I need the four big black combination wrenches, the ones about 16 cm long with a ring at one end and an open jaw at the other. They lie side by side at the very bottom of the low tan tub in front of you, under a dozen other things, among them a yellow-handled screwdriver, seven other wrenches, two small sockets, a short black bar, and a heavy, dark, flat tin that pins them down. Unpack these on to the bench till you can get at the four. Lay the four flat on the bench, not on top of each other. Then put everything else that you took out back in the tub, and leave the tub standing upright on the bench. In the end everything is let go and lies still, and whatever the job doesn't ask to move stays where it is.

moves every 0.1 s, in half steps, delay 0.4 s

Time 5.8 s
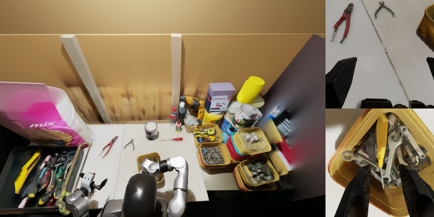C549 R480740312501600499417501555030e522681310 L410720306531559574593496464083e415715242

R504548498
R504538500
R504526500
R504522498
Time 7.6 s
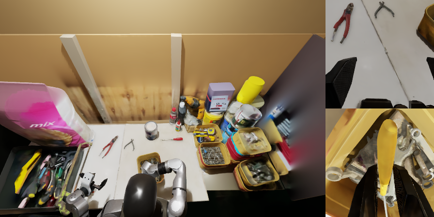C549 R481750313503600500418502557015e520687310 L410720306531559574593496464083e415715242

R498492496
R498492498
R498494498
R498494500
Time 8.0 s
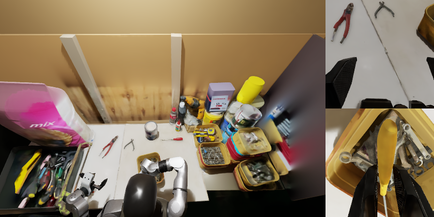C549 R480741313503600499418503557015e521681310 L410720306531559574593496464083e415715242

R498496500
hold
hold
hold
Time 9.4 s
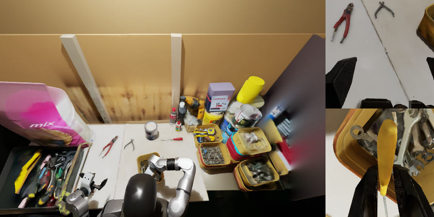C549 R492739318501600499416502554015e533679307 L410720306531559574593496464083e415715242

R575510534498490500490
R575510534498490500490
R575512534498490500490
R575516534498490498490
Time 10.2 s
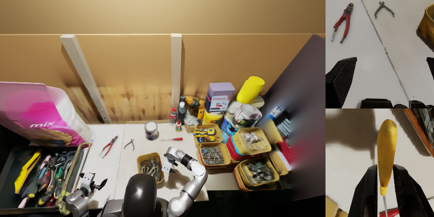C549 R517740330501600499410501544015e546679300 L410720306531559574593496464083e415715242

R554540518498494498490
R545552512500494498490
R535570505
R528578500
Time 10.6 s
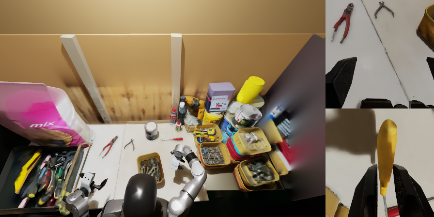C549 R530745337501600499408501538015e544683301 L410720306531559574593496464083e415715242

R520556498
R520542498500502494490
R518538499
R516534495
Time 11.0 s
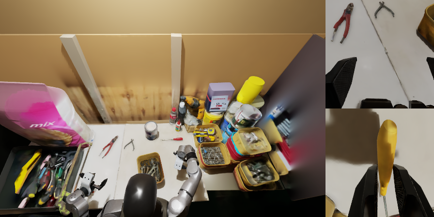C549 R533754339500600499406500535015e540688304 L410720306531559574593496464083e415715242

R520520496498502494490
R520508496498502494490
R518506495498502494490
R515504493498500494514
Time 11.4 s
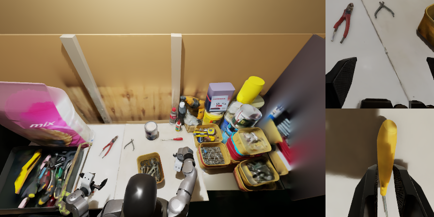C549 R533762339499600500406499535015e536694305 L410720306531559574593496464083e415715242

R513504493498500494512
R513504493498500494508
R512504495
R506502498
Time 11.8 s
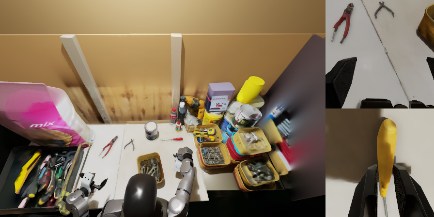C549 R533764340499600500407499536016e533695306 L410720306531559574593496464083e415715242

R504502498
R500470498
R500440500498502502500
R472410498495506508500
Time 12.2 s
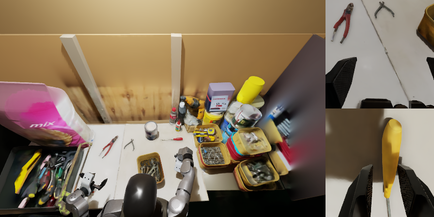C549 R535764339501600499407502536026e535694306 L410720306531559574593496464083e415715242

R445398494489510513500
R449430494491508513500
R464466497497504510500
R482490501500502506500
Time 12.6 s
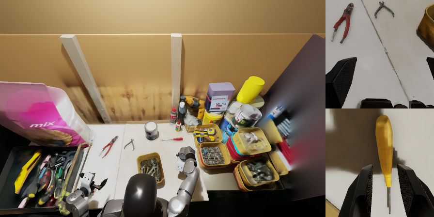C549 R537756338504600497408505538026e538691304 L410720306531559574593496464083e415715242

R486492505502500506500
R489494507
R489494507
R491494507
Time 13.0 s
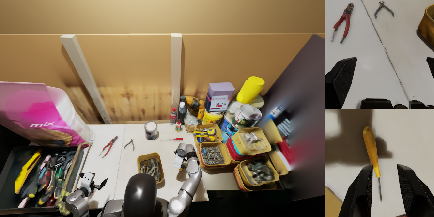C549 R533748337501600492409504541026e541686304 L410720306531559574593496464083e415715242

R494496504
R496498502
hold
hold
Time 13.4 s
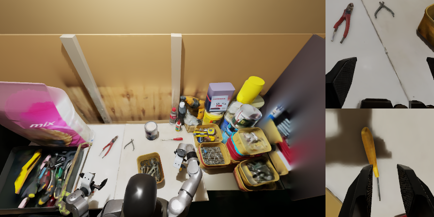C549 R532748337499600493409502541026e541686304 L410720306531559574593496464083e415715242

hold
R488484497496504502500
R473470492494506504500
R449470484490510505500
R430478478488512505500
R426484476489512507500
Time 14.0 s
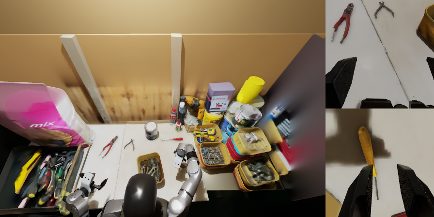C549 R531747338498600493409501542026e541686304 L410720306531559574593496464083e415715242

R426490476489512507500
R424494476489514507500
R418496477488514505500
R416498475487512507500
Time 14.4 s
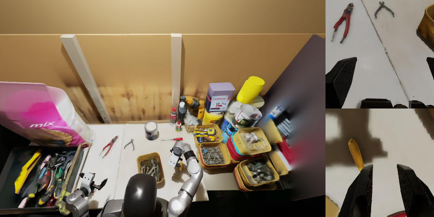C549 R520742335494599488412501547026e541683304 L410720306531559574593496464083e415715242

R418500477489514507500
R420500476489514507500e465492515
R422502478491514507500e463492515
R434508479488512505500
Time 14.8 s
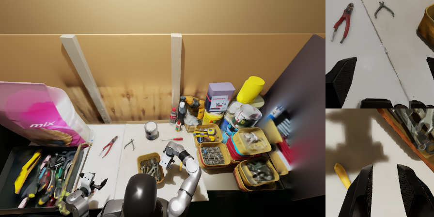C549 R509741332490598483415501553026e538682305 L410720306531559574593496464083e415715242

R448512480490512503500
R457508485492508503500
R471504490496506502500
R475506492496504502500
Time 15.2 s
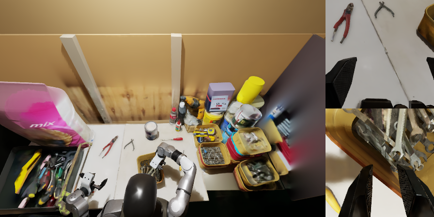C549 R493741327485596477420501559026e532682308 L410720306531559575593496464083e415715242

R479508494498504502500
R479510494496504504500
R486510495496504502500
R486508495
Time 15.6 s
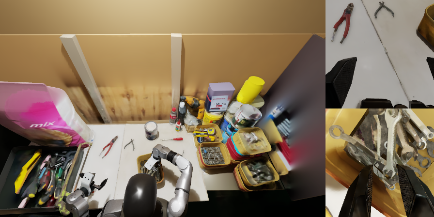C549 R487743325483595474422503563026e528683309 L410720306531559575593496464083e415715242

R488506497498504502500
R488508495
R487508493
R489506493
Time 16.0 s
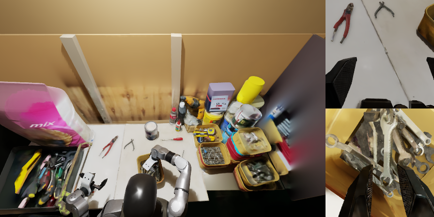C549 R484744324482594473423503563026e527684309 L410720306531559574593496464083e415715242

R494504496
R496502496
R496502496
R498502496
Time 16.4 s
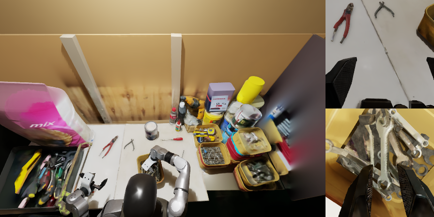C549 R483745324481594473424503565026e526685310 L410720306531559574593496464083e415715242

R498502496
R498500496
hold
hold
hold
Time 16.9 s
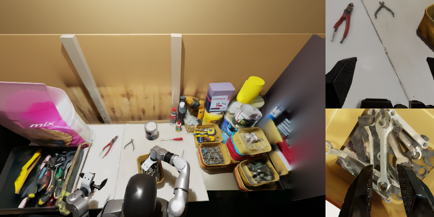C549 R482746323481594473424503565026e525685310 L410720306531559574593496464083e415715242

hold
R496520498500502502500
R492540495
R491548493
R494546495
R496538496
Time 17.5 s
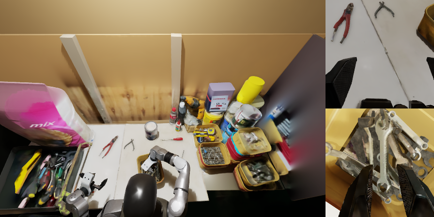C549 R482746323480594472424503565026e525686310 L410720306531559574593496464083e415715242

R498532496
R502524498
R502520498
R502512500
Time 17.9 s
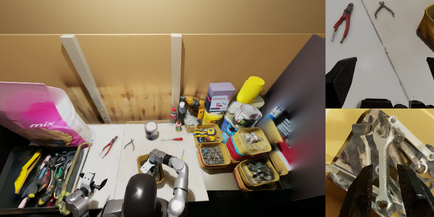C549 R479754320478593471424502565026e524690309 L410720306531559574593496464083e415715242

R504506502
R504504502500498498479
R504504500500498498479
R504504500500498498489
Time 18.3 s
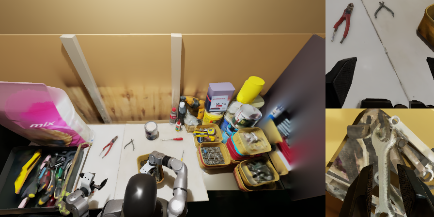C549 R478757319478593472425502566026e523692309 L410720306531559574593496464083e415715242

R504504500500500498492
R504504500500500498492
R504504500500500498492
R504486500
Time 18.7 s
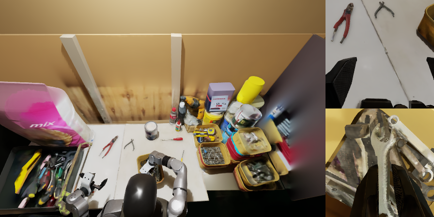C549 R478757320478593472424502565013e522692309 L410720306531559575593496464083e415715242

R504470500
R502442500
R494422498
R490416497
R490422495
R490448495
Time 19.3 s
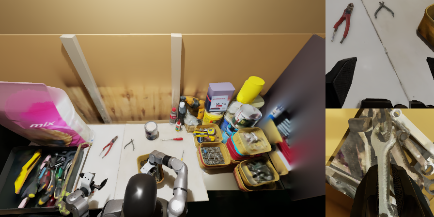C549 R481754321481594473425503566013e524689309 L410720306531559575593496464083e415715242

R490472495
R490486497
R490488501
R492488503
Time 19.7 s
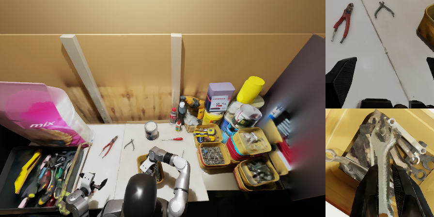C549 R481743321481594473425503566013e526683310 L410720306531559575593496464083e415715242

R492488503
R492490501
R496494500
R498496500
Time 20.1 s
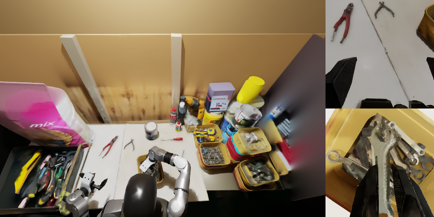C549 R480742320480594472425504566013e526682310 L410720306531559575593496464083e415715242

hold
hold
hold
hold
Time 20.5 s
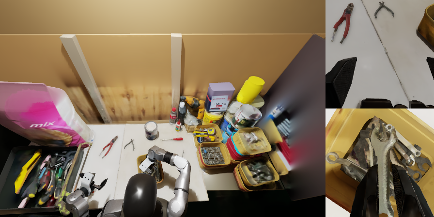C549 R479740321479594472425503566013e526682310 L410720306531559575593496464083e415715242

R485492487498502500490
R470484474498504502490
R451486460496506502490
R440492449494508504490
R438496449494508504490
R440496451494510504490
R438498449494510504490
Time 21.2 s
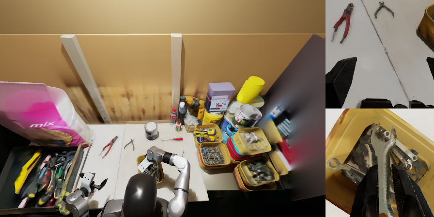C549 R476738318478594472425502567013e524681310 L410720306531559575593496464083e415715242

R438500449494512504490
R438502451494512504490
R438504451494510504490
R440506455496510504490
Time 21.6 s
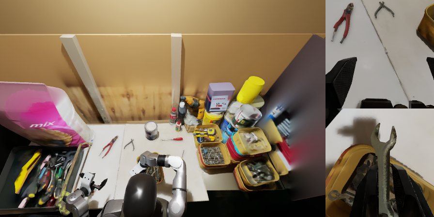C549 R465737309474592470428503569013e518680310 L410720306531559575593496464083e415715242

R444522458496510506490
R447536466496512506490
R464532477496510504490
R479546490498510502490
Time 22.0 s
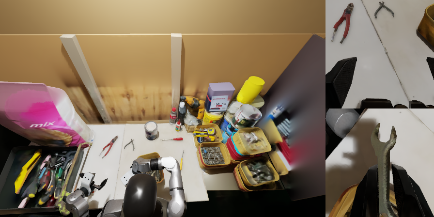C549 R452738297470590467430503572013e509683310 L410720306531559574593496464083e415715242

R488566497496510504490
R492566495496506504490
R496568502
R498576504
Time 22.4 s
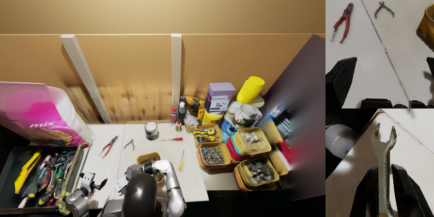C549 R445742292466588467434503575013e503687308 L410720306531559574593496464083e415715242

R500566502
R502554504
R502548500
R502538498
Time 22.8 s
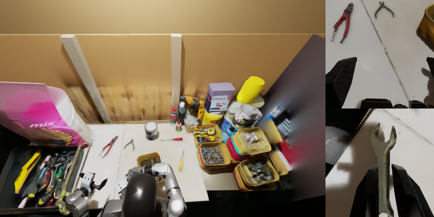C549 R444755291463586466438504578013e502696306 L410720306531559574593496464083e415715242

R502524498
R504514494
R504512494
R504510494500500498514
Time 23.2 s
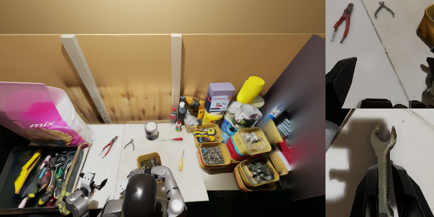C549 R444762292462587467438503579014e501700304 L410720306531559575593496464083e415715242

R504510494500500498510
R503510492500500498507
R502506496
R502504498
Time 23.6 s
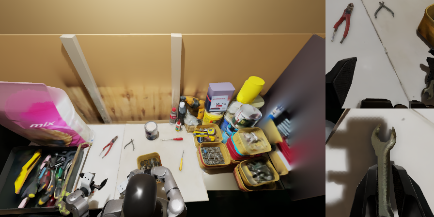C549 R443763293462587467438503578015e501701304 L410720306531559575593496464083e415715242

hold
R500472498500498500500
R500442498502496500500
R502412502508482497488
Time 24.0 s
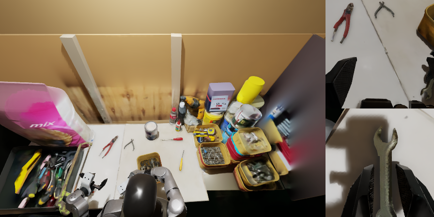C549 R444764292463587467438503579023e501701304 L410720306531559575593496464083e415715242

R508400503514472495488
R522406518517464493492
R532414527517464493500
R522448520510476497500
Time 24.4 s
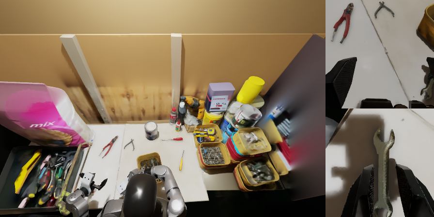C549 R444757293465589470435500576019e501696306 L410720306531559575593496464083e415715242

R507474507504488500500
R498492498
R496492502
R494492502
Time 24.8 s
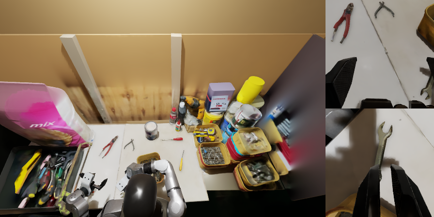C549 R449744297475593473422497563011e502685308 L410720306531559575593496464083e415715242

R494492504
R496494502
hold
hold
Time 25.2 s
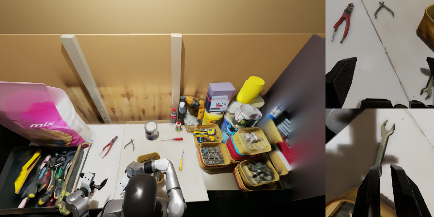C549 R449742297476593473420497560011e503683308 L410720306531559575593496464083e415715242

hold
hold
R516500521506490498500
R531502540510482497500
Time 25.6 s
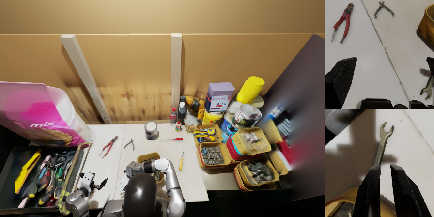C549 R449742297476593473420497560011e503682308 L410720306531559575593496464083e415715242

R547504558516472495500
R553506564519468492500
R542506547515474493500
R542504547515474493500
R547504554515472493500
R540504549513478493500
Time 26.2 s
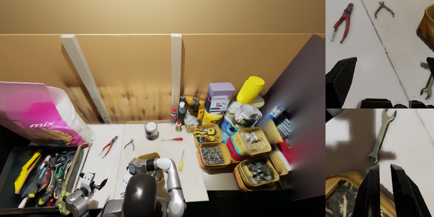C549 R455741306481595477413494548011e506681309 L410720306531559574593496464083e415715242

R542506549515476493500
R546508552515474493500
R542506547513478493500
R535520539511480493500
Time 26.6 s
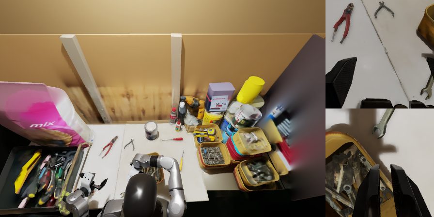C549 R461741313486597482407493535011e510680310 L410720306531559575593496464083e415715242

R531530532511480493500
R524530528509484493500
R513530515508486495500
R509530507508490495500
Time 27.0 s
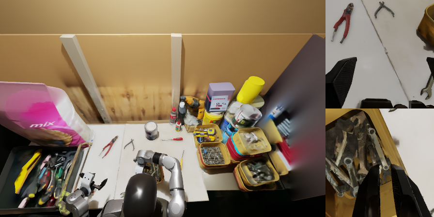C549 R468742322491599490402493520011e512680310 L410720306531559575593496464083e415715242

R506530504508490495500
R506526504506492496500
R504524502504494496500
R506520504504496496500
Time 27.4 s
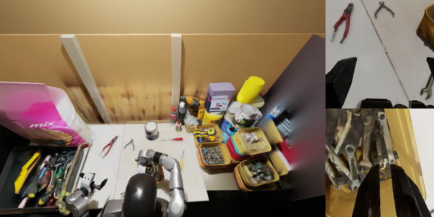C549 R470746325493600494401494511011e511683310 L410720306531559574593496464083e415715242

R506518504504496498500
R506518502504496498500
R506518502502494498500
R506516500
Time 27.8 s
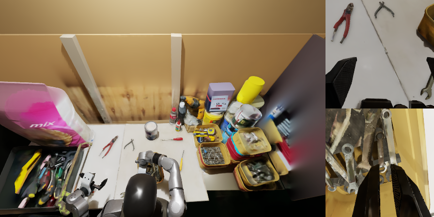C549 R470750326495600497400495506011e510684310 L410720306531559574593496464083e415715242

R504510500
R506506502
R506506502
R506506502
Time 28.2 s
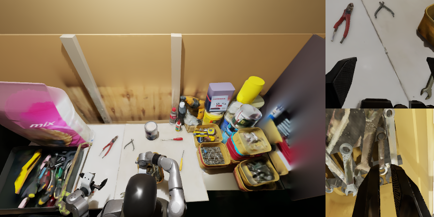C549 R470753326495600499400495502011e509685310 L410720306531559575593496464083e415715242

R506506502
R504504500
hold
hold
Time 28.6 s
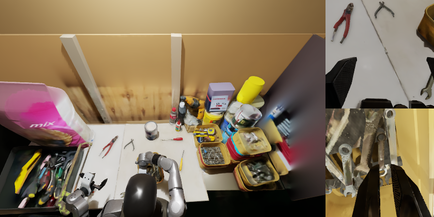C549 R470753326495600499400495502011e509686310 L410720306531559575593496464083e415715242

hold
hold
R500510500502500498500
R500518500
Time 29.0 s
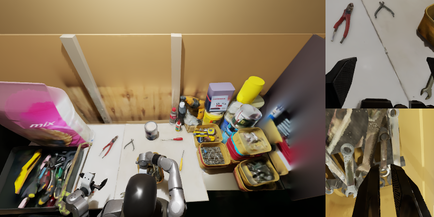C549 R471753326496600499400496502011e509686310 L410720306531559575593496464083e415715242

R500514502
R502510504
R500508504
R500510502
R500508502
R500508502
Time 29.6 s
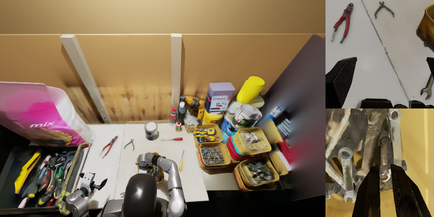C549 R471756326497600499400497502011e508687309 L410720306531559575593496464083e415715242

R500508502
R500510502
R500512502
R500510500
